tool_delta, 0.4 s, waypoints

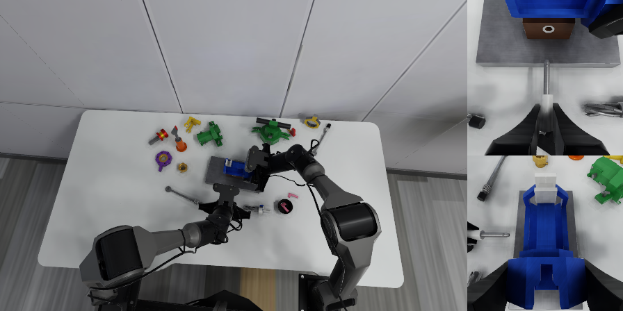R 47 878 306, -60 79 11, 18 0 98, 67. L -25 914 200, 10 87 49, 98 -1 -19, 14. Camera 958, -1 92 38, 100 1 0

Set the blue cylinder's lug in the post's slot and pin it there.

R500500500500500500465 L500500500500500500486
